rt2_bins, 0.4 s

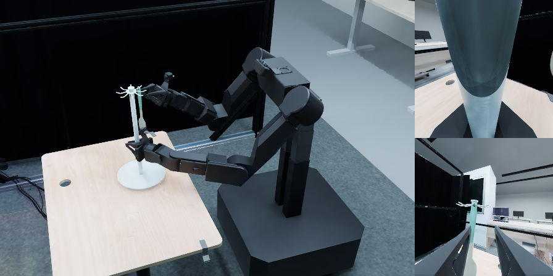R 664 -111 356, 76 43 49, 46 -89 7, 44. L 762 -67 148, 68 -73 -5, -74 -68 -1, 14. Base. Camera 901 1479 1219, -25 -79 -56, -95 30 0

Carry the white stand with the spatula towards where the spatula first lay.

0 128 128 128 128 128 128 140 128 128 128 128 128 129 255 118 123 122
